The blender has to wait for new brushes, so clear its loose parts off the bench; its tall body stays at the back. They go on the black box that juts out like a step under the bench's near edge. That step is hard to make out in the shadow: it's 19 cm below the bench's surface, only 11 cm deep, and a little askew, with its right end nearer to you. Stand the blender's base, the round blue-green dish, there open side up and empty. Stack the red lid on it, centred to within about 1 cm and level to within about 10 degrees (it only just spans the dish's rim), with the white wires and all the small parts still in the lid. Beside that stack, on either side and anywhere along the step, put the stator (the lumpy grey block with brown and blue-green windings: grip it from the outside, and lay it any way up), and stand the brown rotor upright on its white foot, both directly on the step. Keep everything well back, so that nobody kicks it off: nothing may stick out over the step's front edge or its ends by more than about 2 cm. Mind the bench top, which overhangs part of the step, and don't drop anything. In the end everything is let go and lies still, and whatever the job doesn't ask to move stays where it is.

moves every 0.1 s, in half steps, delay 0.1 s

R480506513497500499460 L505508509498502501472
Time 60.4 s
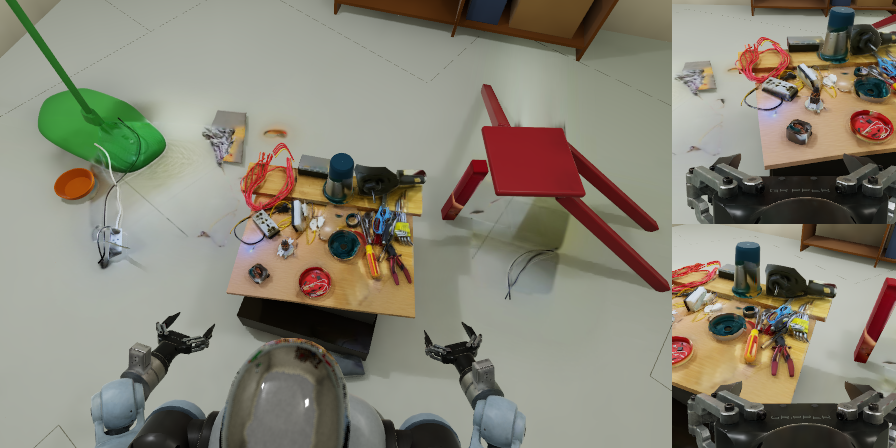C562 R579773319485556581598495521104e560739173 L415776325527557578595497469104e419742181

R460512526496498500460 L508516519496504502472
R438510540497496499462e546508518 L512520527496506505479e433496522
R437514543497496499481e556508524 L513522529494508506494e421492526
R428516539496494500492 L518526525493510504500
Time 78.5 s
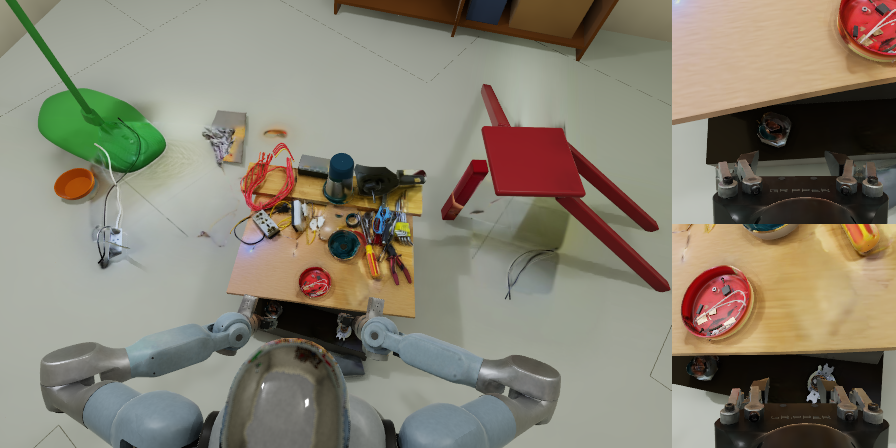C562 R517827340474588539594532488050e613733271 L452835342514591540595499470070e368730276

R520460571490524515500 L542436493496476497500
R526478579492520511500 L541458505497480499500
R526490579492520511500 L535466515496480502500
R519492556495514507500 L526478511497488499500
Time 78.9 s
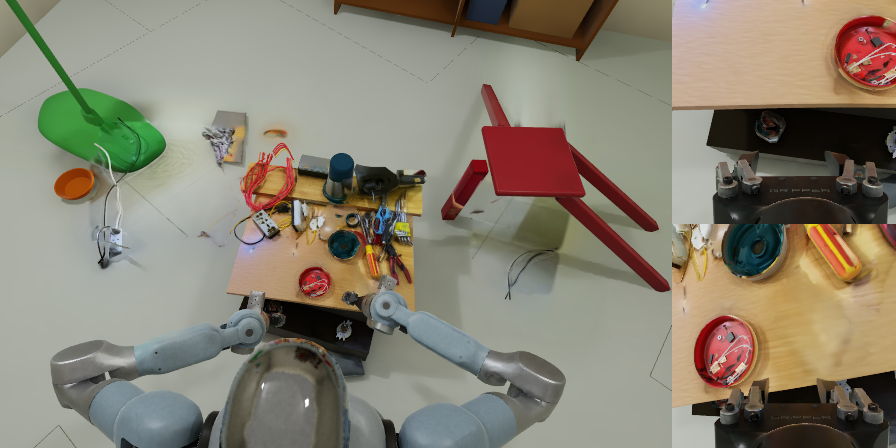C562 R520819353470588537586541470050e612732272 L458823340506592539599499487070e371733279

R518500554497512506500e484516508 L528486526499488498500
R517506561493512508500e480522513 L530496534496484502500
R524508575491516509500 L542492545497482499500
R523506556494512506500 L525496534498486501500
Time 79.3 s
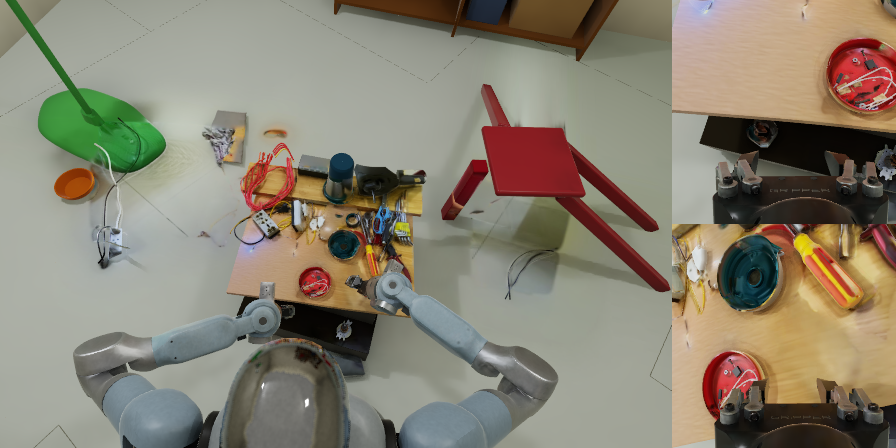C562 R522819366467588535579546460050e609735275 L466820346502593537600498499070e380740285

R521504557497512506500 L522502536498486501500
R519506565493514508500 L529506541496484502500
R523504576493516508500 L535506549498484501500
R522504558497512506500 L524506537498488501500e536498542
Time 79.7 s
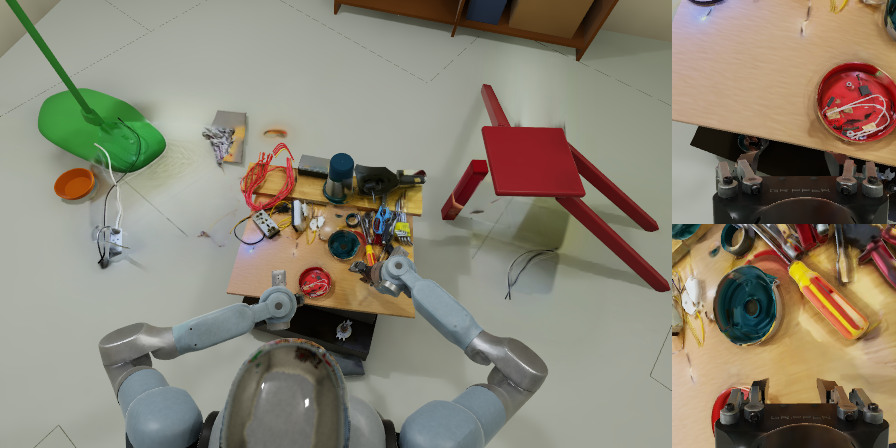C562 R525820376466587535574548453050e605737280 L471820353498593537600499508070e389744291

R520506546496510505500e478514514 L516506530496490502500e528488539
R515506540494508506500e476516515 L514504531498492501500
R512502539497508506500 L517504527498492501500
R517504532497508504500 L510506519498494501500
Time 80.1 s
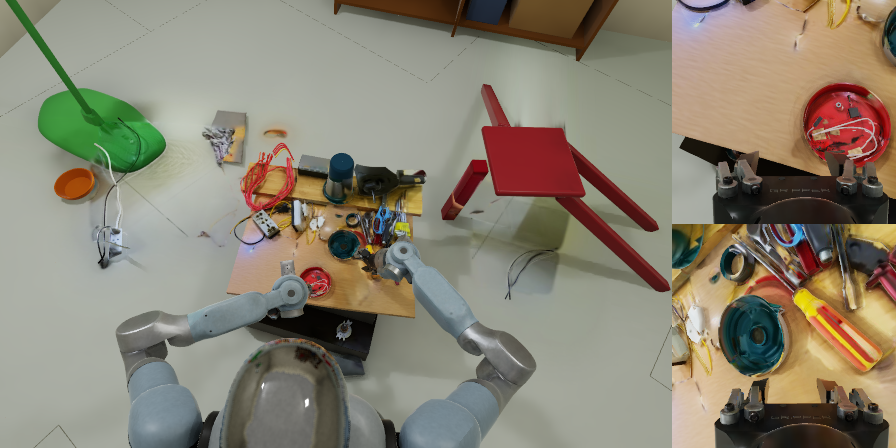C562 R527820385464587534569549447050e601739284 L475821359496593535599499515070e396744298

R510502527497506504500 L511504517498494501500e515482528
R505502522 L507504512e510476531
R507500517498504501500 L505500513
R506500515 L505502509500498500500
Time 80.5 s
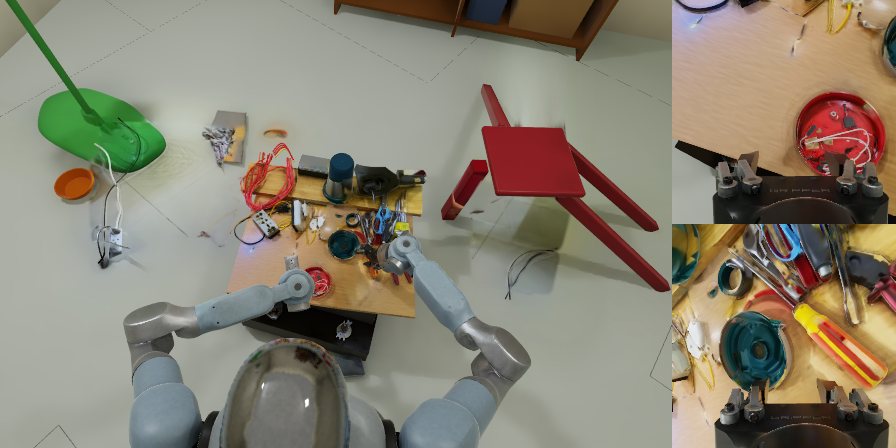C562 R528821390464587534566550444050e599739286 L477821363494594535598499519070e399742303

R506500515498504501500 L506504506498496501500
R508500514497504504500 L506504506e507478526
R508500514 L505502509498496501500e505470531
R506500511 L498500510
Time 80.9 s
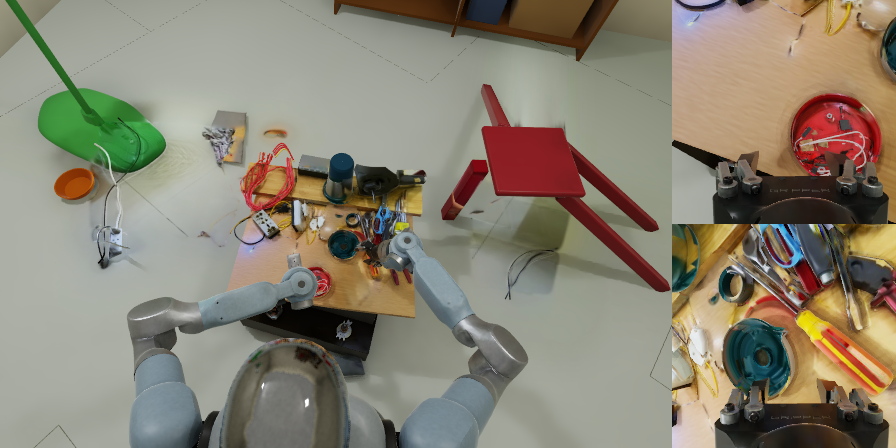C562 R529821393463587534564550442050e597739287 L479822364493594534598499522070e401740306

R501500506 L500502504
hold
hold
hold
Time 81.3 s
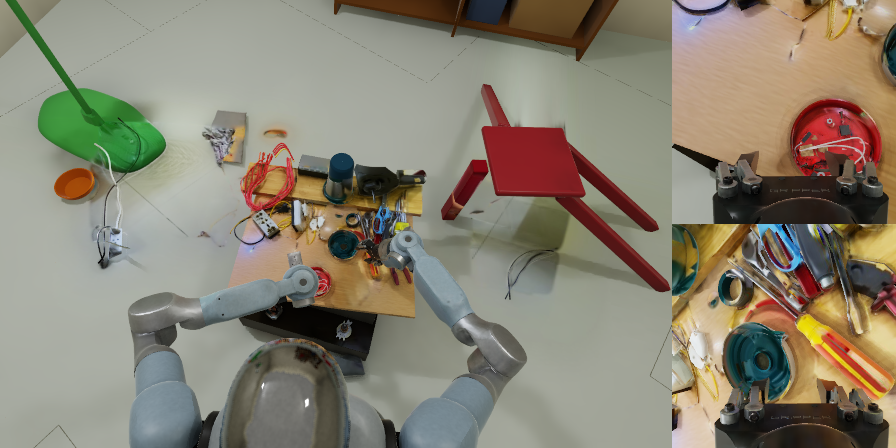C562 R529821393463587534564550442050e597739288 L479822365493594534598500522070e401738307

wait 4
R493516508500500500478 L499516507500500500460
R487530514500500500478 L498528513500500500460
R486536512499500498484 L491534514500500500464
R491532509 L493530508500500500483e502492508
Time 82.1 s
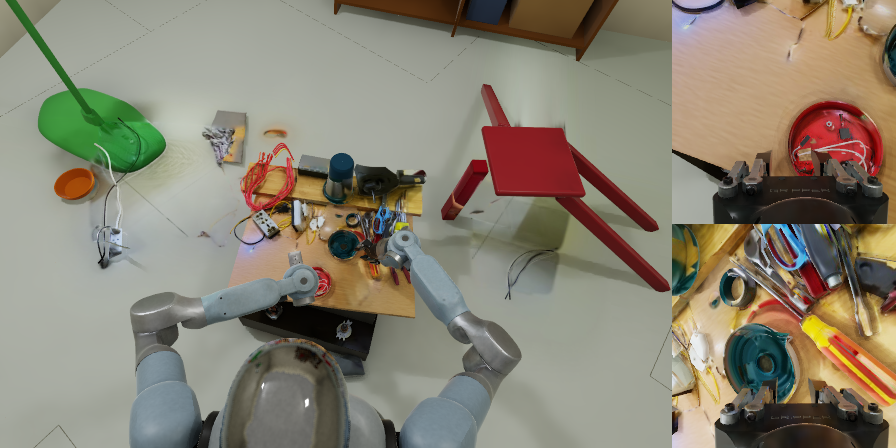C562 R527824395463586534564551442031e594740290 L479825367493594534598499522036e402738308

R493524508 L494524506501500502494e502488512
R496520505 L493516508
R499516503 L497512506
R499514503 L497512506
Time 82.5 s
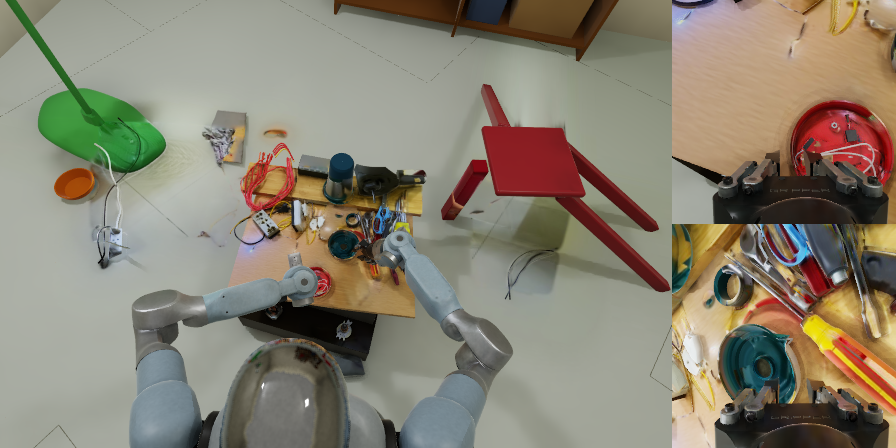C562 R526828397463586534564550442029e591742292 L478830368493594534598499521025e402737309

R497514504 L498512505
R497514504 L496512502e503488510
R496514502 L497514499e502486512
R498510501 L496508505
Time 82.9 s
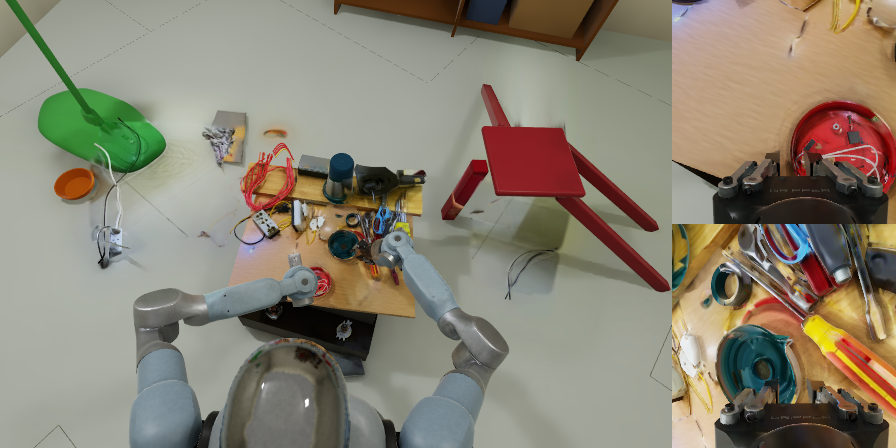C562 R525830398463586534564550442029e589742293 L478832368493594534598499521025e403737310

R500506500 L497502504
hold
hold
hold
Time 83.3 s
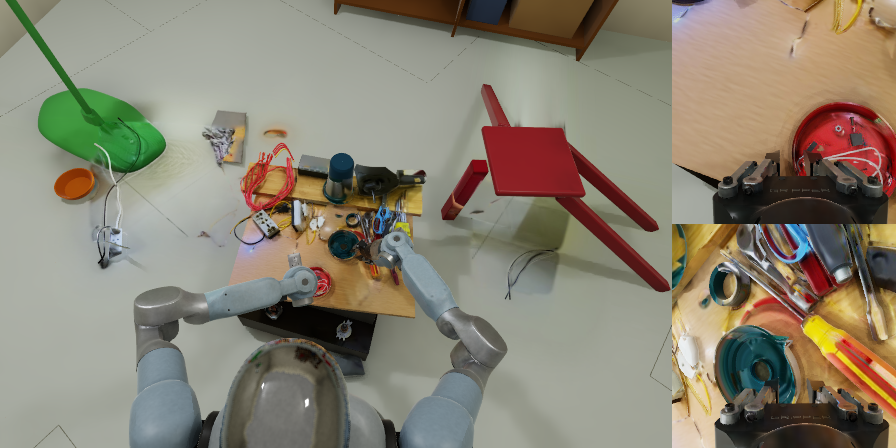C562 R525831398463587534564550442029e589743293 L478832369493594534598500521025e403736310

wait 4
R500500500500500500494 L500500500500500500494
R500500500500500500494 L500500500500500500494
R500500500500500500489 L500500500500500500489
R500500500500500500489 L500500500500500500489
R500500500500500500489 L500500500500500500490
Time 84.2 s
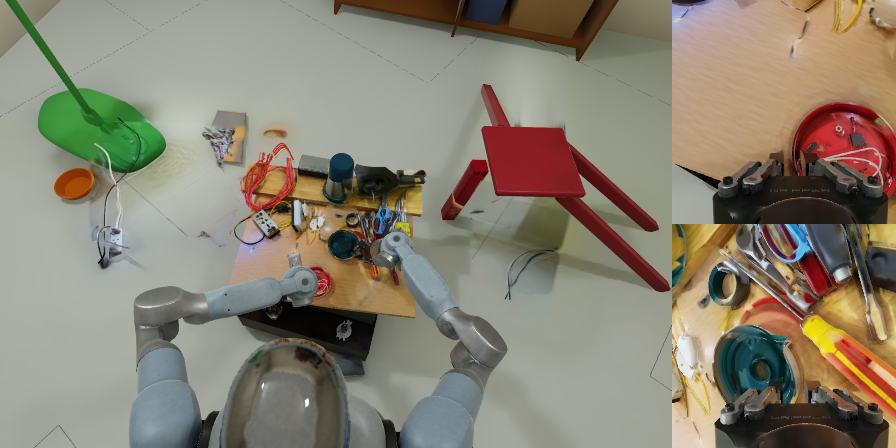C562 R525831398463587534564550442017e589743293 L478832369493594534598500522014e403736310

R500500500500500500491 L500500500500500500493
R500500500500500500493 L500500500500500500495
R500500500500500500495 L500500500500500500495
R500500500500500500495
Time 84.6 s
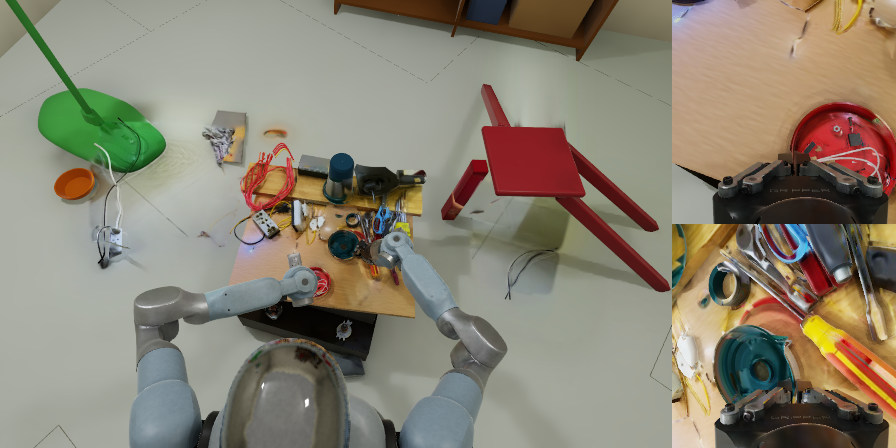C562 R524831398463587534564550442004e589743293 L478832369493594534598500522002e403736310

hold
hold
hold
R501490497498500501504 L500480500500500500504
R500478496 L500460500
